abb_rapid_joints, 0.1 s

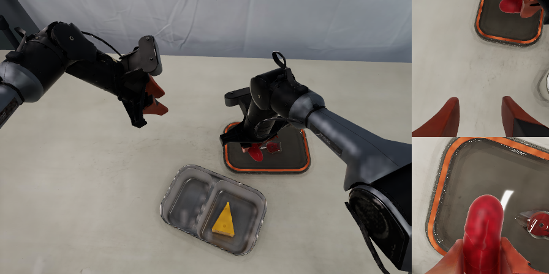R joints 27 124 -95 2 63 5, 387 -91 65, 4 2 -100, 37 -93 -1, 28. L joints -10 109 -91 -35 63 79, 415 117 186, 20 -53 -83, -96 -27 -6, 37. Camera 64 2 648, 50 2 -86, 5 -100 0
T_ROB_R: MoveAbsJ [27.5,123.9,-95.0,2.1,63.4,5.1], vmax, fine, tool0;
T_ROB_R: g_MoveTo 27.7;
T_ROB_L: MoveAbsJ [-10.5,109.1,-91.1,-34.6,63.0,78.8], vmax, fine, tool0;
T_ROB_L: g_MoveTo 37.3;

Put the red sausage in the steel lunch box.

T_ROB_R: MoveAbsJ [27.6,123.6,-95.2,1.7,63.6,5.6], vmax, fine, tool0;
T_ROB_R: g_MoveTo 22.3;
T_ROB_L: g_MoveTo 37.8;
